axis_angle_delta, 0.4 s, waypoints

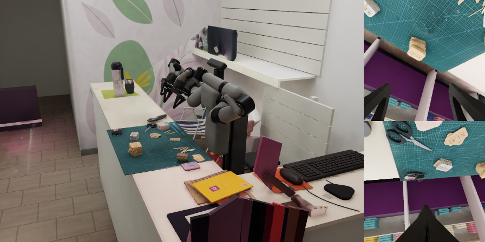R 259 -215 222, 60 16 -78, -7 99 14, 0. L 312 96 253, 50 -1 -87, -45 85 -27, 69. Camera 836 1696 771, -33 -88 -34, -94 35 0

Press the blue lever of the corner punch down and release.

right position: -1.0 2.3 -11.1; rotation: -0.26 0.82 0.51 24.7
left position: 2.0 -11.2 -7.8; rotation: -0.25 0.96 0.14 26.9; gripper: 7.0
